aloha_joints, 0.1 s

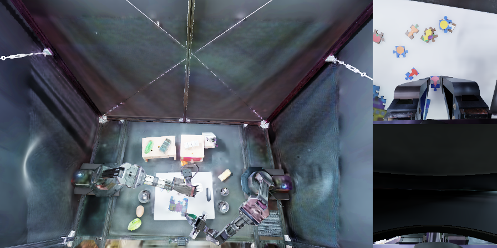R joints 47 40 16 -85 69 143, -189 -23 20, 53 78 -34, -83 56 -1, 0. L joints -8 38 -17 9 70 -113, -54 -34 35, 15 0 -99, 17 -98 2, 11. Camera -205 19 1252, 44 -2 -90, 2 -100 4
[-0.148, 0.658, -0.289, 0.150, 1.224, -1.965, 0.18, 0.824, 0.695, 0.275, -1.492, 1.207, 2.495, 0.00]

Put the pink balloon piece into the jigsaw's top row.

[-0.217, 0.581, -0.200, 0.158, 1.169, -1.871, 0.13, 0.824, 0.699, 0.277, -1.483, 1.201, 2.495, 0.00]
